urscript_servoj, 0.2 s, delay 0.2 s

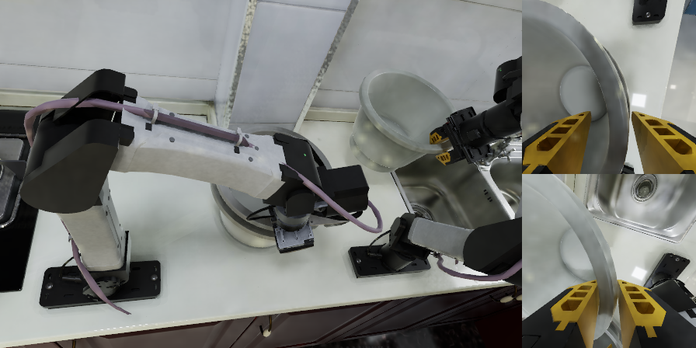R joints -25 53 71 -89 -6 50, 150 -358 249, 35 -4 -94, -90 -30 -32, 20. L joints -91 87 69 -54 -15 -3, 37 -22 152, 26 -31 -92, -97 -11 -24, 51. Camera -240 217 703, 56 -29 -78, -17 -96 23
servoj([-0.4363, 0.9254, 1.2436, -1.5483, -0.1062, 0.8664]) # right
rq_move(202) # right
servoj([-1.5894, 1.5186, 1.2038, -0.9403, -0.2568, -0.0468]) # left
rq_move(117) # left

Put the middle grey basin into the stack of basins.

servoj([-0.1590, 0.7150, 1.2942, -1.5637, -0.1089, 0.9909]) # right
rq_move(255) # right
servoj([-1.5979, 1.4964, 1.2919, -1.0667, -0.2260, -0.0655]) # left
rq_move(99) # left
